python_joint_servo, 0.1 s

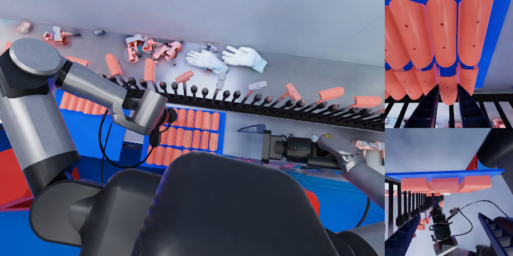R joints -42 -75 81 -90 10 -54 134, 241 -133 100, -8 91 -41, -100 -9 1, 99. L joints -89 62 -112 -130 -131 -58 -20, 297 181 50, 22 3 -97, -11 99 0, 30. Camera 122 20 864, 18 4 -98, 23 -97 0
right.servo_j([-0.730, -1.303, 1.409, -1.576, 0.177, -0.945, 2.334])
right.gripper.move(0.099)
left.servo_j([-1.559, 1.084, -1.955, -2.266, -2.291, -1.013, -0.342])
left.gripper.move(0.030)

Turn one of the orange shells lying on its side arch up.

left.servo_j([-1.488, 1.085, -1.902, -2.246, -2.311, -1.034, -0.322])
left.gripper.move(0.026)
